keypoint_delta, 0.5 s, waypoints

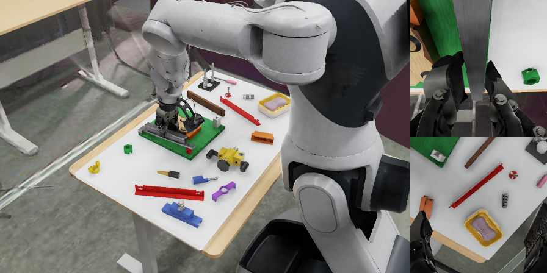R 121 620 1226, -42 91 0, -1 0 100, 109. L -132 821 1016, -11 99 8, -58 0 -81, 19. Camera 883, 0 64 77, 100 0 0

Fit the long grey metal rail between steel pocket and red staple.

R500500500500500504500500495 L501508498511500517489500486
